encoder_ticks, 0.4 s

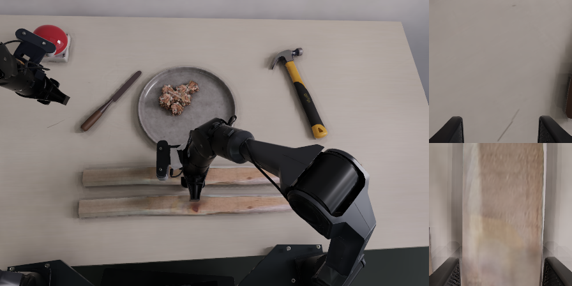R joints 37 114 -65 13 41 -54, 246 -26 25, -3 18 -98, 100 -3 -3, 49. L joints 0 107 -75 -7 46 34, 423 290 133, 33 -7 -94, -47 -88 -10, 44. Camera -8 1 854, 37 -11 -92, -6 -99 9
2472,3347,1311,2202,2515,1433,49,2046,3264,1191,1966,2576,2435,44

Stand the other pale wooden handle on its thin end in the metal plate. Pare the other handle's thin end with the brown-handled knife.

2472,3361,1334,2214,2466,1409,64,2046,3264,1191,1966,2576,2435,45
